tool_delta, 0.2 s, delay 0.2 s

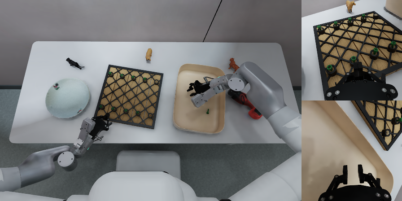R 209 810 317, -51 85 12, -57 -43 70, 21. L -199 833 203, 48 31 82, 87 0 -50, 0. Camera 909, 1 95 32, 100 -1 0

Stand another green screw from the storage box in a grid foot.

R405463484547476459499 L500500500500500500500
